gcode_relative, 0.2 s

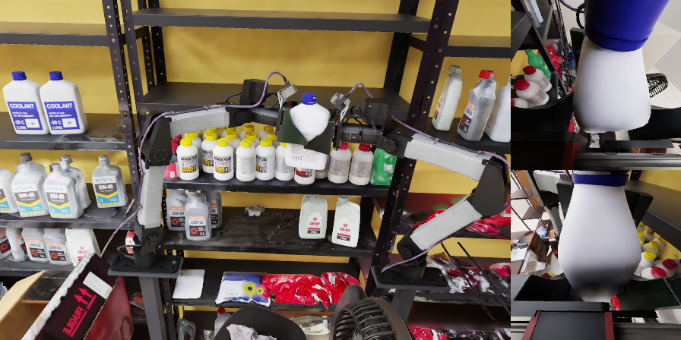R 174 -85 573, 27 96 -5, 96 -27 2, 59. L 181 -73 583, -27 -96 -9, -96 26 10, 86. Camera -806 45 986, 88 3 -47, 4 -100 2

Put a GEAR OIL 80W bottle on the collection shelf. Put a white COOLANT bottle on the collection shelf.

T1 G91 G1 X0.1 Y-0.1 Z-0.6 A0.0 B0.0 C0.0 S19.0
T2 G91 G1 X-0.1 Y0.0 Z2.8 A-0.6 B-0.4 C0.0 S87.0
